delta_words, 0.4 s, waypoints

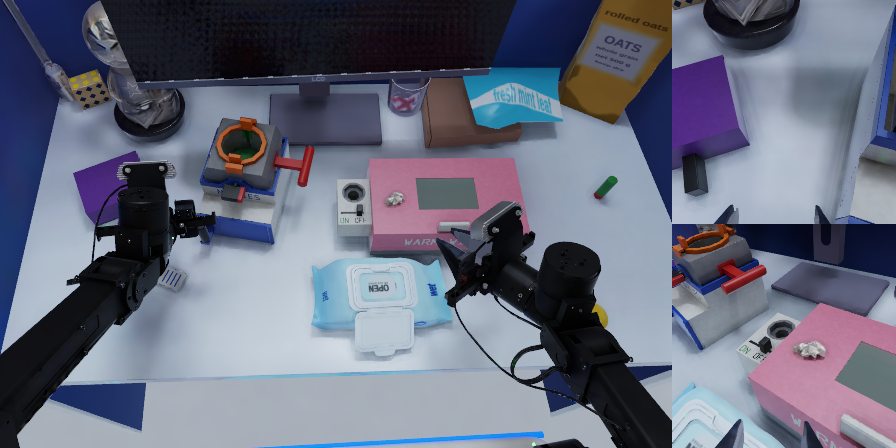R 183 675 331, -61 34 71, 78 16 60, 29. L -260 731 411, -15 61 78, 99 5 15, 38. Camera 851, 2 89 46, 100 -2 0

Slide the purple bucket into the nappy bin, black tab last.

R left 111 down 10 near 32 tipaway 4 ccw 12 tipleft 8 close 1 L left 68 down 77 near 30 tipaway 13 ccw 17 tipleft 1 open 1
